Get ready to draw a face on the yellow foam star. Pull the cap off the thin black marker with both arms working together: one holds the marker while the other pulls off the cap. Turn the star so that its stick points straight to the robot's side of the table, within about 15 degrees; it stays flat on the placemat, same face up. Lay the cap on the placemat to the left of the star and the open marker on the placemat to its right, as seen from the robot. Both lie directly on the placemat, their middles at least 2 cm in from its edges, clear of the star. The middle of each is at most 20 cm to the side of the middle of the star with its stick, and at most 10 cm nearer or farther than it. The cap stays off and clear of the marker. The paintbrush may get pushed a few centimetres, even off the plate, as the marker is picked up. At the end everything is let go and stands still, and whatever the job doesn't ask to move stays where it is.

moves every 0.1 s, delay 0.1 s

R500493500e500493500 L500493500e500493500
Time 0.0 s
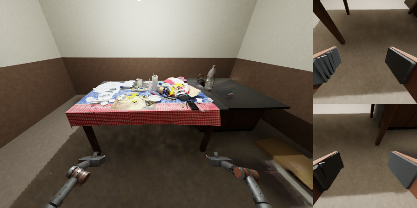C530 R614705383500567574600500500072e617658251 L388705383501567574600499499072e381658251 E500530

R503488498e499486499 L498488498e501486499
R502484498e499482499 L498484498e501482499
R501484499e500482499 L499484499e501482499
R502484499e500482499 L499484499e501482499
R502483499e500482499 L499484498e500482499
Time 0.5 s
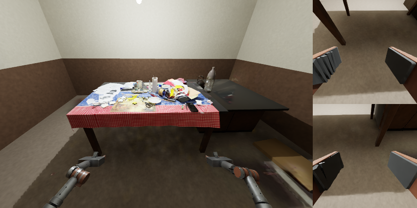C530 R614705383500567574600500501072e617659251 L388705383501567574600499499072e381658251 E500530

R502483499e499482499 L499483498e500482499
R502484499e499483499 L499483499e501483500
R501484498e500483499 L499484499e501483500
R502484498e500482499 L499484499e501482499
R502484499e500482499 L499484499e501482499
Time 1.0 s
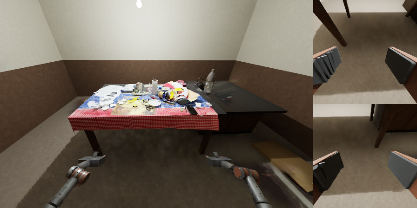C530 R614705383500567574600500500072e617659251 L388705383501567574600499499072e381658251 E500530

R502483499e500482500 L499484498e500482499
R502483499e499482499 L499483498e500482499
R501483499e499482499 L499483498e501482499
R501484499e500482499 L499484499e501482500
R502484499e500482499 L499484499e501482500
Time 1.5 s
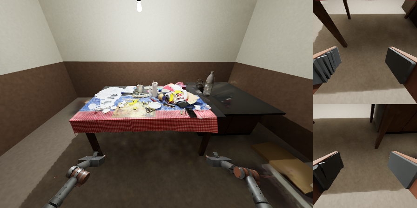C530 R614705383500567574600500500072e617659251 L388705384501567574600499499072e381658251 E500530

R502484498e499483499 L499484499e500483499
R501483499e499483499 L499484499e500483499
R502483499e500482499 L498484498e501482499
R502484499e500482499 L499483498e501482499
R502484499e500482499 L499483499e501482500
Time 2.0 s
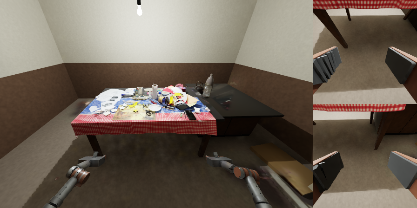C530 R614705383500567574600500500072e617659251 L388705384501567574600499499072e381658251 E500530

R501484499e499482499 L499484499e500482500
R501483499e499482499 L499484498e500482499
R502483498e500482499 L499484498e501482499
R502483498e500482499 L499484499e501482500
R502484499e500483499 L499483499e501483500
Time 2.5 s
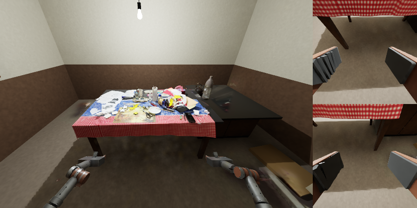C530 R614705383500567574600500500072e617659251 L388705384501567574600499499072e381658251 E500530

R502484499e499483500 L499483499e501483499
R501484499e499482499 L498484499e500482499
R501483499e500482499 L498484498e500482499
R502483499e500482499 L499484498e501482499
R502486499e500484499 L499486499e501484500
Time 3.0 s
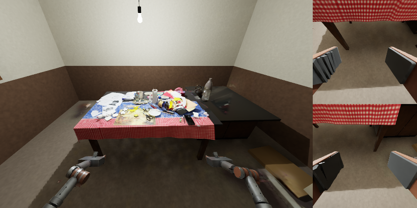C530 R614705383500567574600500500072e617659251 L388705384501567574600499499072e381659251 E500530

R502493499e500491499 L499492499e501491500
R502498498e499497499 L499498499e500497499
R502501498e499500499 Le500500499
R501501499e500500499 L499501498e501500499
Re500500499 L499501498e501500499
R502501499 L499502499
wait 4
R498493498498498499500 L502493497498500500500
R496486496496496499500 L505486495495500500500
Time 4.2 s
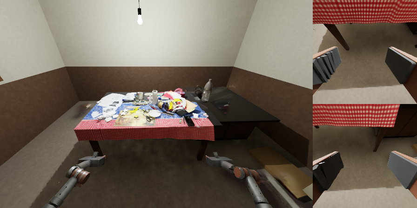C530 R614705383499568573600500501072e618658252 L387705383501568573600499500072e381658252 E500530

R493472492492493498493 L510471493491500500495
R490461489488490497493 L514459490488500500495
R489449490486487496491 L518449489487501500493
R488444488485486495493 L520445487485501500495
R488441489485486495491 L521443488484500500493
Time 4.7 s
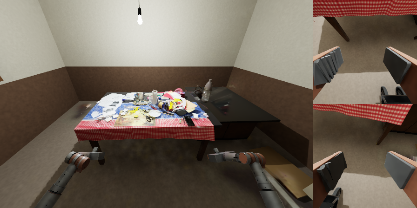C530 R608685375491585552598497522060e627654268 L394685375500585553600500500064e384656268 E500530

R486441489485485495492 L521442489485500499494
R487444491486486495492 L519445489486501499493
R489448492487488496494 L517449490487501500495
R491457494490490497494 L515458493490500500495e525476544
R492465496492492498500 L513466495492500500500e523478535
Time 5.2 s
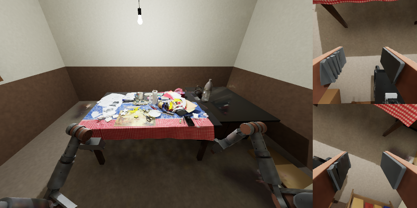C530 R602661368489596527590498544047e632643294 L402661368500595530600500499055e392648293 E500530

R494477496495495498500 L509477496494500499500
R496484498497496499500e510483516 L505484498496500499500
R498493499e511489508 L503492499
R502497501 L501497501
hold
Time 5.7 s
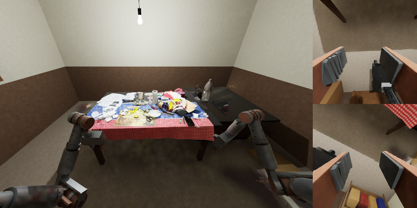C530 R600652366489598518586500551045e635635305 L406652366500598522600500499053e399641303 E500530

hold
B505501501
B510503501
B514504500
B518505500
B518506500
B519506500
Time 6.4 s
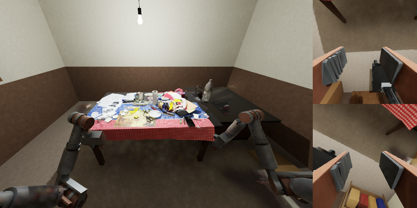C530 R600652366489598518586500551045e635635305 L406652366500598522600500499053e399641303 E500530

B518506500
B518506500
B518506500
B518506500
B519507500
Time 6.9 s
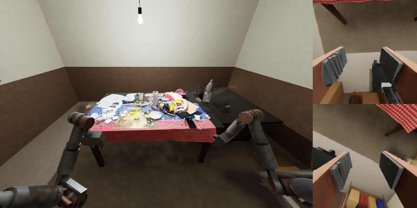C530 R600652366489598518586500551045e635635305 L406652366500598522600500499053e399641303 E500530

B519507500
B519507500
B519506500
B518506500
B518506500
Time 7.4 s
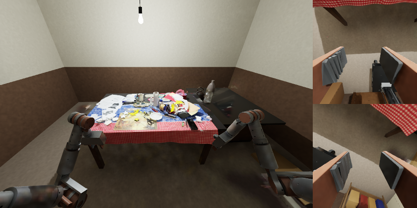C530 R600652366489598518586500551045e635635305 L406652366500598522600500499053e399641303 E500530

B518506500
B518506500
B518506500
B518506500
B518506500
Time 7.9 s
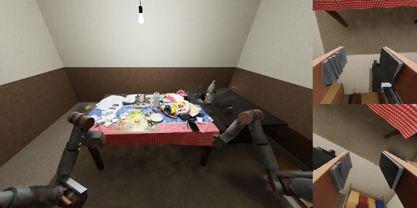C530 R600652366489598518586500551045e635635305 L406652366500598522600500499053e399641303 E500530

B519506500
B519506500
B519507500
B518507500
B518507500
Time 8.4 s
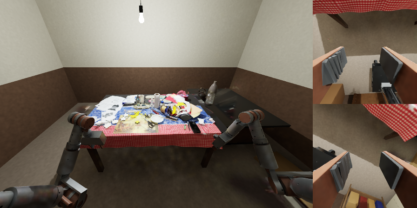C530 R600652366489598518586500551045e635635305 L406652366500598522600500499053e399641303 E500530

B518506500
B518506500
B519506500
B519506500
B519506500
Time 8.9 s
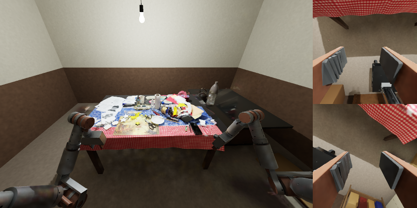C530 R600652366489598518586500551045e635635305 L406652366500598522600500499053e399641303 E500530

B518506500
B518506500
B518506500
B518506500
B518507500
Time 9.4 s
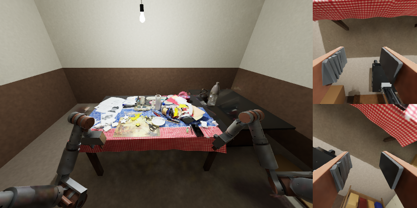C530 R600652366489598518586500551045e635635305 L406652366500598522600500499053e399641303 E500530

B518507500
B518507500
B519506500
B519506500
B519506500
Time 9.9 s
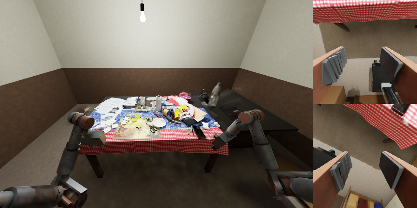C530 R600652366489598518586500551045e635635305 L406652366500598522600500499053e399641303 E500530

B518506500
B518506500
B518506500
B518506500
B518506500
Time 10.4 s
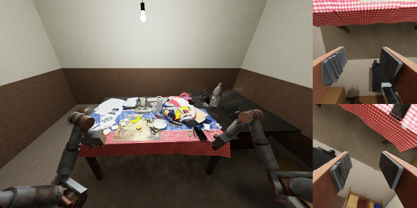C530 R600652366489598518586500551045e635635305 L406652366500598522600500499053e399641303 E500530

B519506500
B519506500
B519507500
B518507500
B518507500
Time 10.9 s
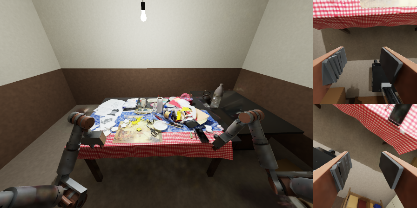C530 R600652366489598518586500551045e635635305 L406652366500598522600500499053e399641303 E500530

B518506500
B518506500
B518506500
B518506500
B519506500
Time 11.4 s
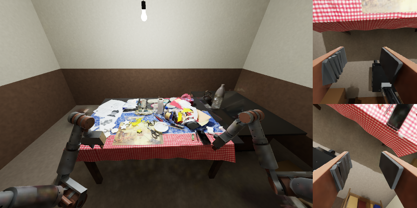C530 R600652366489598518586500551045e635635305 L406652366500598522600500499053e399641303 E500530

B519506500
B519506500
B518506500
B518506500
B518506500
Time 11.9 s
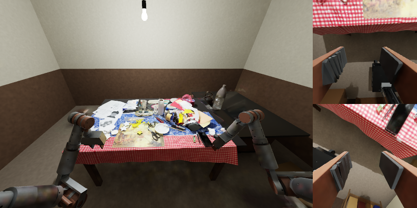C530 R600652366489598518586500551044e635635305 L406652366500598522600500499053e399641303 E500530

B518507500
B518507500
B518507500
B519506500
B519506500
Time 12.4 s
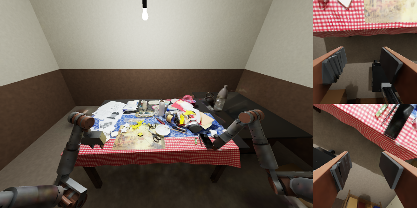C530 R600652366489598518586500551044e635635305 L406652366500598522600500499053e399641303 E500530

B519506500
B518506500
B518506500
B518506500
B518506500
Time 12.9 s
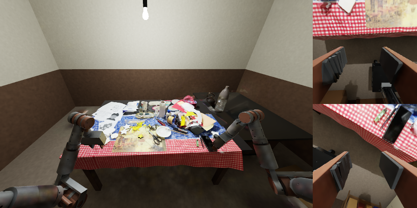C530 R600652366489598518586500551044e635635305 L406652366500598522600500499053e399641303 E500530

B519506500
B519506500
B519506500
B518507500
B518507500
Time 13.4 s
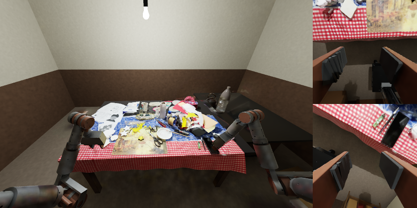C530 R600652366489598518586500551044e635635305 L406652366500598522600500499053e399641303 E500530

B518507500
B518506500
B518506500
B518506500
B518506500
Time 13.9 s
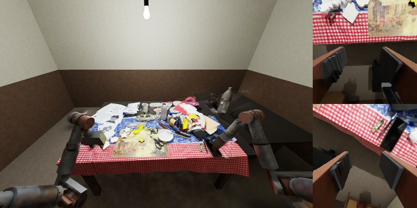C530 R600652366489598518586500551044e635635305 L406652366500598522600500499053e399641303 E500530

B519506500
B519506500
B519506500
B518506500
B518506500
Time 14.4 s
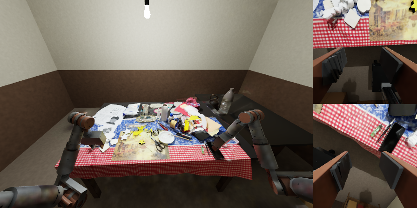C530 R600652366489598518586500551044e635635305 L406652366500598522600500499053e399641303 E500530

B518506500
B518506500
B518507500
B518507500
B519507500
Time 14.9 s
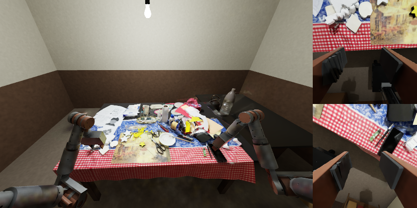C530 R600652366489598518586500551044e635635305 L406652366500598522600500499053e399641303 E500530

B519506500
B519506500
B518506500
B518506500
B518506500
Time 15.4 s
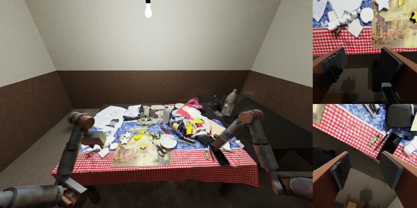C530 R600652366489598518586500551044e635635305 L406652366500598522600500499053e399641303 E500530

B518506500
B519506500
B519506500
B519506500
B518507500
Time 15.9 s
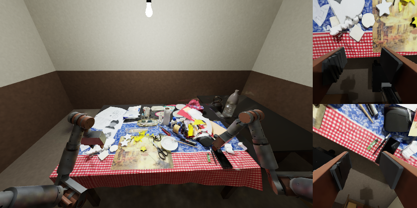C530 R600652366489598518586500551044e635635305 L406652366500598522600500499053e399641303 E500530

B518507500
B518507500
B518506500
B518506500
B518506500
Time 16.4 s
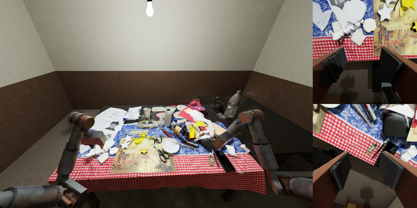C530 R600652366489598518586500551044e635635305 L406652366500598522600500499053e399641303 E500530

B518506500
B519506500
B519506500
B519506500
B519506500
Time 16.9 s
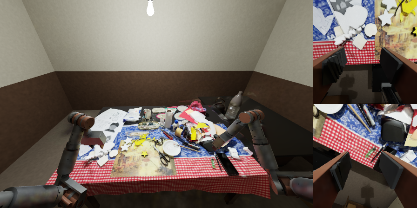C530 R600652366489598518586500551044e635635305 L406652366500598522600500499053e399641303 E500530

B518506500
B518506500
B518506500
B518507500
B518507500
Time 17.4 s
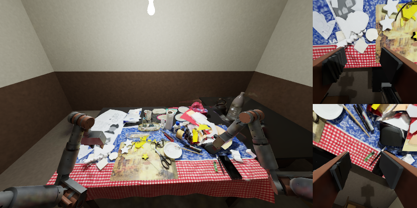C530 R600652366489598518586500551044e635635305 L406652366500598522600500499053e399641303 E500530

B518507500
B518506500
B519506500
B519506500
B519506500
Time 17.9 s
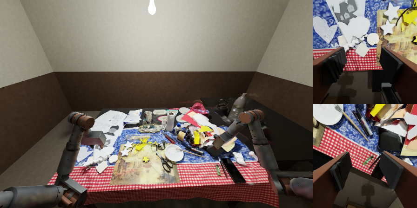C530 R600652366489598518586500551044e635635305 L406652366500598522600500499053e399641303 E500530

B519506500
B518506500
B513505500
B508504500
hold
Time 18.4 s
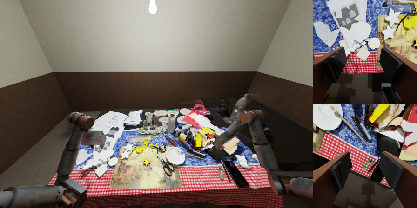C530 R600652366489598518586500551044e635635305 L406652366500598522600500499053e399641303 E500531

hold
hold
hold
E500610
E500610
E500567
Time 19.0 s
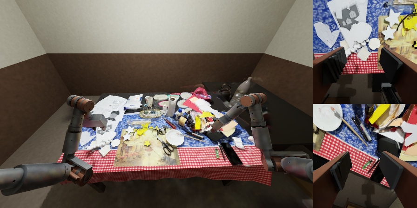C543 R601648363490598518586500551044e635630301 L406648364501598522600500498053e399637301 E500540

E500517
hold
hold
L508502500500498500500
L516504500499495500500
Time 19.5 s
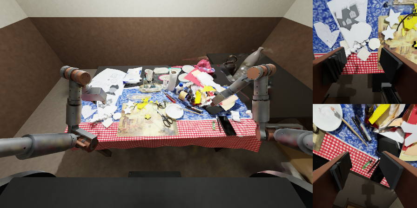C552 R601645361490598518586500550044e635628300 L407645363500598522600500499053e400634300 E500552

L533509499497491499500
L545513499497488499500
L555516498496486498500
L560517498496484498500
L561517498496484498500e529492497
